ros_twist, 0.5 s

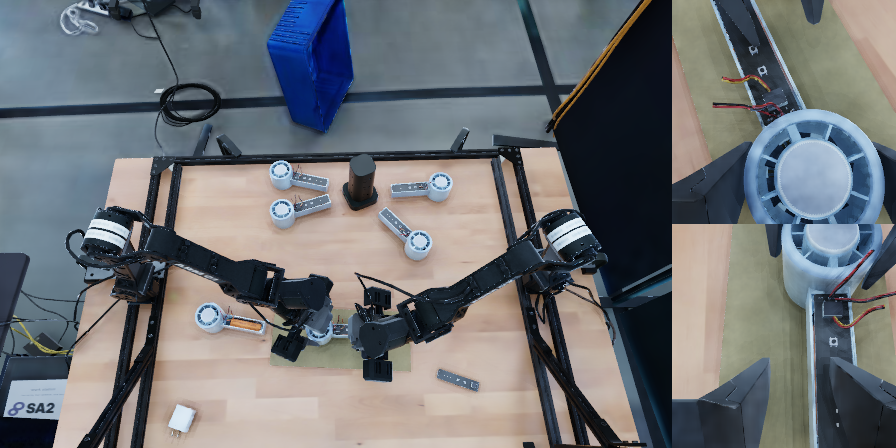R -125 -32 55, 4 57 -82, 100 -6 1, 31. L -103 47 45, -25 -51 -82, -89 45 -1, 59. Camera -307 14 1035, 42 -1 -91, -2 -100 0

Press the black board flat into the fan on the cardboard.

right_twist: {linear: {x: 0.001, y: 0.001, z: -0.005}, angular: {x: 0.01, y: 0.00, z: 0.00}}
right_gripper: {position: 0.032}
left_twist: {linear: {x: 0.000, y: 0.000, z: 0.000}, angular: {x: 0.00, y: 0.00, z: 0.00}}
left_gripper: {position: 0.043}
